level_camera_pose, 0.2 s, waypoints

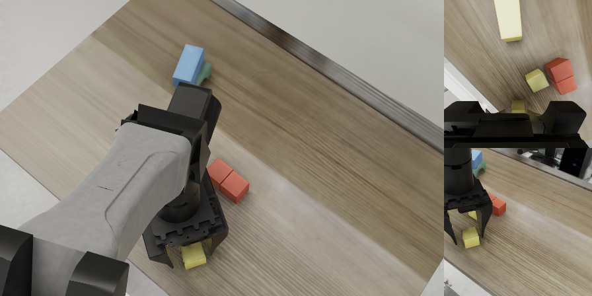R -41 723 190, -1 100 -1, 95 1 32, 50. Camera 750, 0 90 43, 100 0 0
R490681298499600499595501532050

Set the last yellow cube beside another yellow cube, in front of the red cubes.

hold
